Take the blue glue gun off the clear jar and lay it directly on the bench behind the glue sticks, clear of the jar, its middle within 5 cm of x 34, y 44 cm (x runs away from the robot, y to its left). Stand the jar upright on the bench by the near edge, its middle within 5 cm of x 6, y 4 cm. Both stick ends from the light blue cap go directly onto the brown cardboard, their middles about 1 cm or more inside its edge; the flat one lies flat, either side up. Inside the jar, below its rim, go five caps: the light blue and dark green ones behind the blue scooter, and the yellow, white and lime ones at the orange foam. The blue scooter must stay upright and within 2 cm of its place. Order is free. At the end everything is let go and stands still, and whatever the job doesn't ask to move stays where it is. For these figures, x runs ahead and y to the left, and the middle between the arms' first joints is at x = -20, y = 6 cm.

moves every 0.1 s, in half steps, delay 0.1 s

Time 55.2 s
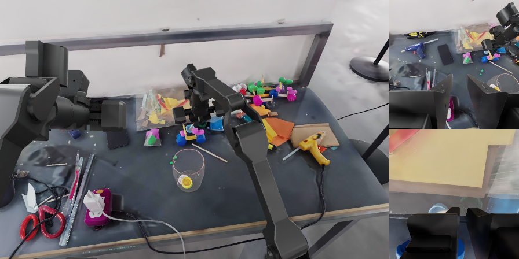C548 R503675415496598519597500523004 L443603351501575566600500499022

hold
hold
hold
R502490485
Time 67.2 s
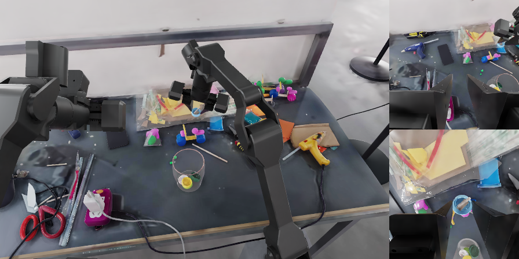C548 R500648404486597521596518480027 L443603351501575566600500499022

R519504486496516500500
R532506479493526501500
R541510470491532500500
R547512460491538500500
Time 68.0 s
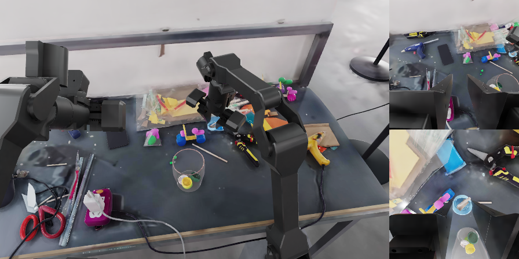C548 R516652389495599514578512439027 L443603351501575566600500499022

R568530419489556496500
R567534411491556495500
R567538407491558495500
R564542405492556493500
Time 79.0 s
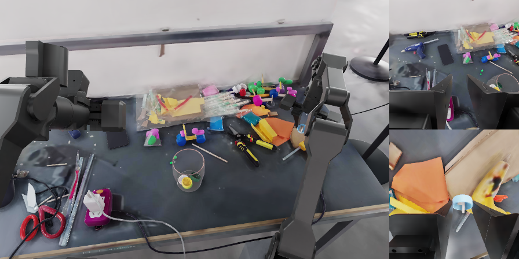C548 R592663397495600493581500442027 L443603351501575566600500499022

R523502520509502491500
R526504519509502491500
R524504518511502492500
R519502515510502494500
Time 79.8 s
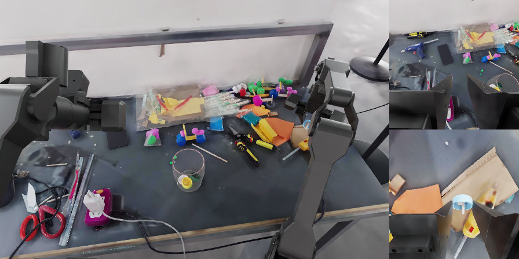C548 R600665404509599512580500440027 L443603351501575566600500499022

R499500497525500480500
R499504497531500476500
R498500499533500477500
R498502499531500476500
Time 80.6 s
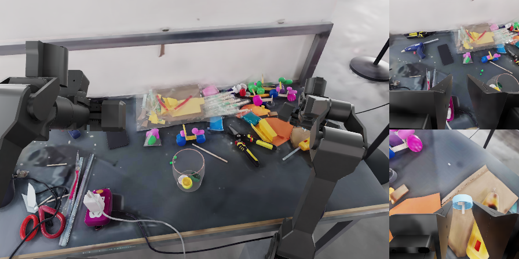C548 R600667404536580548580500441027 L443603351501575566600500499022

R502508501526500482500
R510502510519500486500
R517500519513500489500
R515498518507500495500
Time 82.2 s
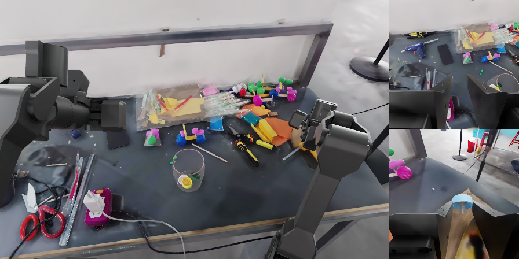C548 R614668407551550570580500441027 L443603351501575566600500499022

R503496504507500495500
R506496506511500492500
R510490508516500488500
R509484505519500486500
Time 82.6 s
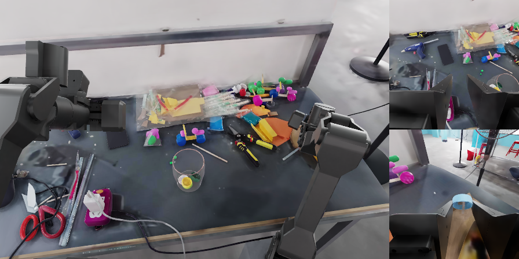C548 R615667408554542573581500441027 L443603351501575566600500499022

R506484501519500486500
R501484498519500486500
R498484499519500486500
R497482496521500482500
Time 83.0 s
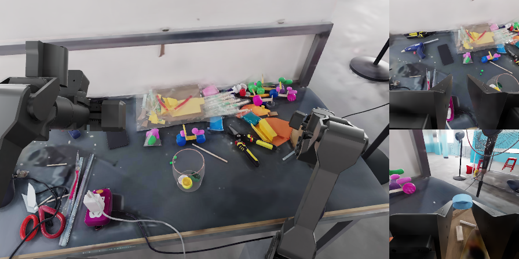C548 R616663408557526578581500441027 L443603351501575566600500499022

R497480496524500481500
R476474485501498498500
R453466474477496517500
R440464467464496524500
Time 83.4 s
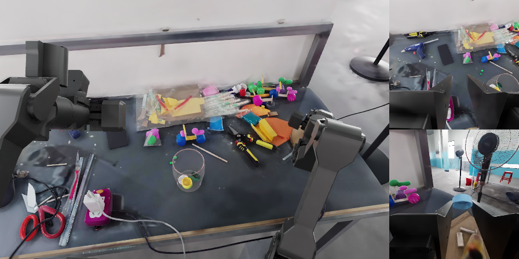C548 R613658407557517580581499442027 L443603351501575566600500499022

R441466465464496524500
R443460466467496523500
R443460466467496523500
R444460465467496523500
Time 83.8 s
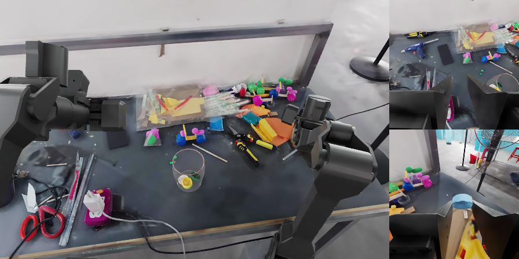C548 R601650400550545574583498445027 L443603351501575566600500499022

R441460465466496525500
R440458467466496525500
R441460465467496523500
R441460465467496523500
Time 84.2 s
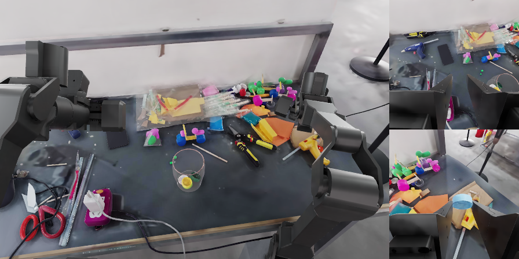C548 R590642393539569561585498447027 L443603351501575566600500499022

R441458465467496523500
R466474479481498514500
R490492492493498505500
hold
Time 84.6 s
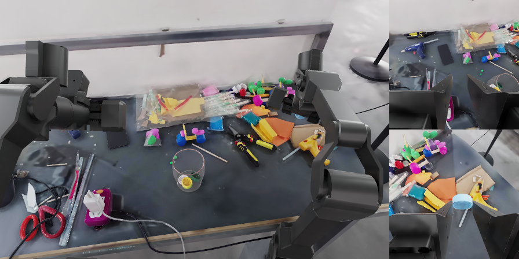C548 R581636388529583548586500449027 L443603351501575566600500499022

hold
hold
hold
R490500501500498500500
R460504506493486501500
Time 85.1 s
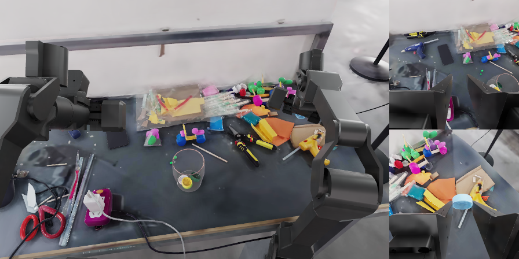C548 R581636388528583548586500450027 L443603351501575566600500499022

R420514508485470503500
R382518508477458504500
R350520499473446503500
R329520483470438501500
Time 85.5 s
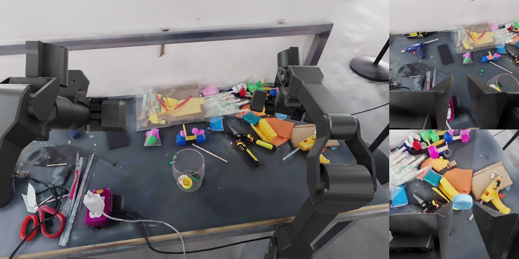C548 R563638389517588544595497470027 L443603351501575566600500499022

R323520461466432500500
R318520441464428499500
R326516422463428496500
R341512408464430494500
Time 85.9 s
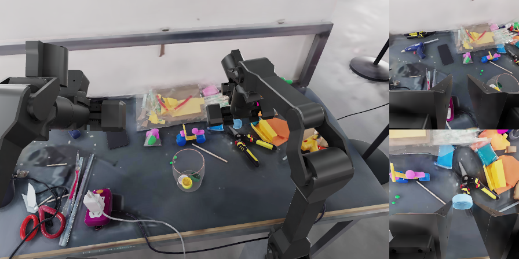C548 R527642380500597525598495518027 L443603351501575566600500499022

R364508400468436492500
R389504400473442492500
R415502410477452492500
R440502430482464495500
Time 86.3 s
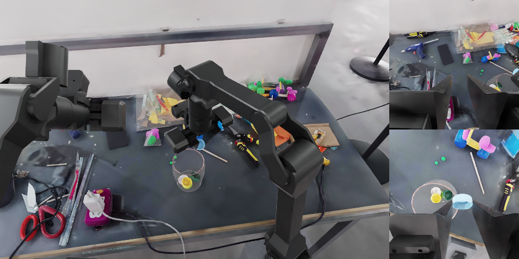C548 R501643360499600504581498559027 L443603351501575566600500499022

R467500457489480496500
R487500482495492497500
R497500496
hold
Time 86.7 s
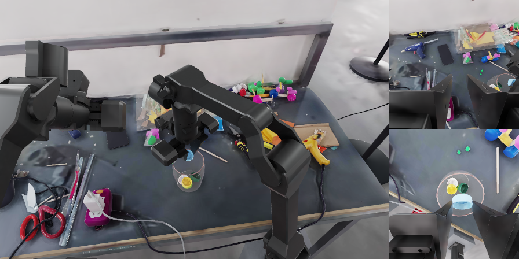C548 R495643353501600497573501569027 L443603351501575566600500499022

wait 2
R500514500
R500526500
R500530500
R500528500
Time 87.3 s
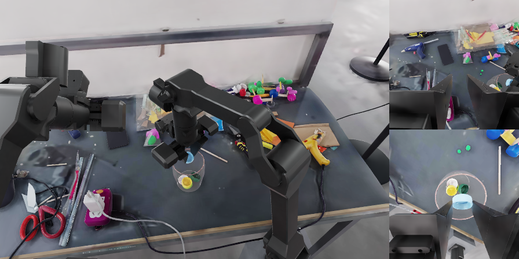C548 R495646353502600497573501569027 L443603351501575566600500499022

R501530498
R500528500
R500528500
R500530500
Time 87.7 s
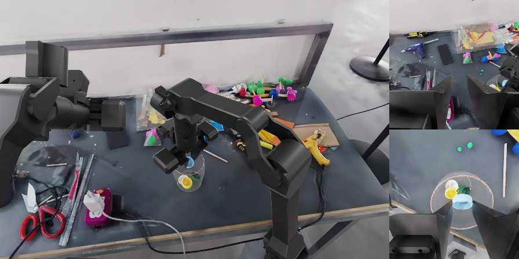C548 R495652353501600497573501569027 L443603351501575566600500499022

R500530500
R500530500
R500530500
R500530500
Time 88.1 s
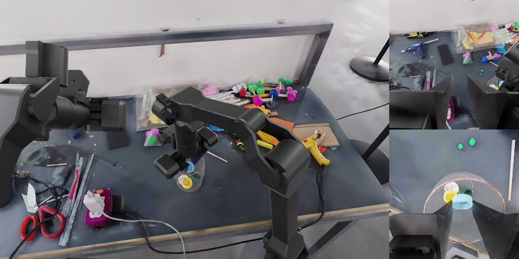C548 R496658353501600497573501569027 L443603351501575566600500499022

R501518498500500500514
R500504500502500501514
R500500500500500500509
hold
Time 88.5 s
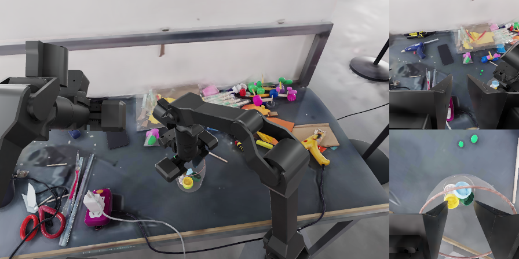C548 R496661352501600497573501569042 L443603351501575566600500499022

hold
hold
hold
hold
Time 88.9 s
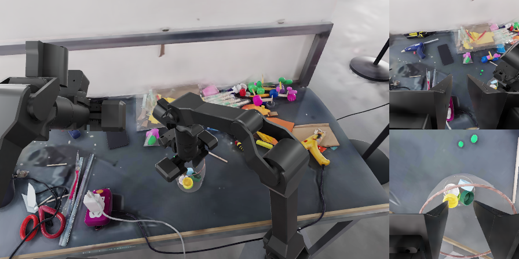C548 R496661352502600497573501569040 L443603351501575566600500499022

R500460500
R500422500
R518408501504506502500
R533418502505510503500
R554432505506516506500
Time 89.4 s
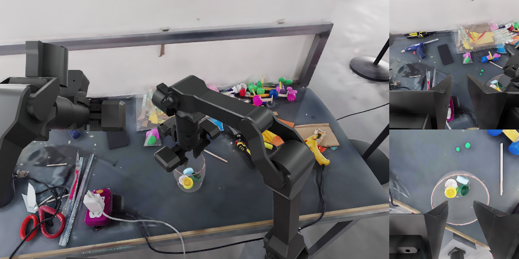C548 R497647353501600498574501567040 L443603351501575566600500499022

R570440506508522507500
R578446507508524507500
R579446505510524508500
R547468501506514506500
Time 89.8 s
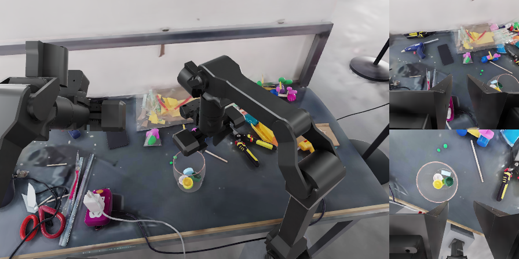C548 R511634355496600504583501555040 L443603351501575566600500499022

R516490500
hold
hold
hold
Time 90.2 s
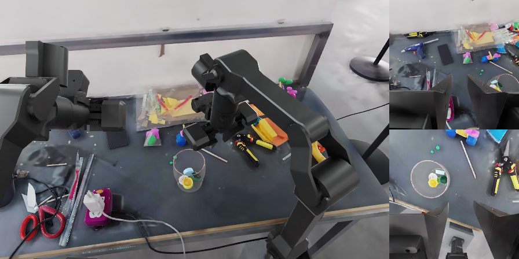C548 R515631355495600507586501552040 L443603351501575566600500499022

hold
hold
hold
hold
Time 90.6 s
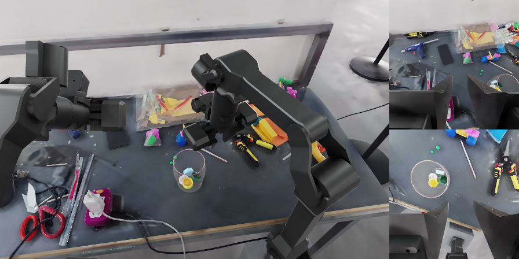C548 R515631355495600507586501552040 L443603351501575566600500499022

hold
hold
hold
hold
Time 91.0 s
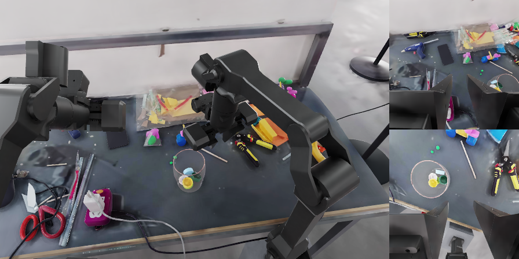C548 R515631355495600507586501552040 L443603351501575566600500499022

hold
hold
hold
hold
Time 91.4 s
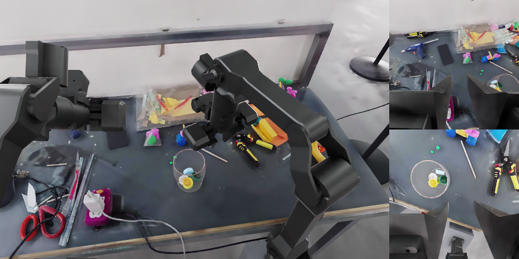C548 R515631355495600507586501552040 L443603351501575566600500499022

done
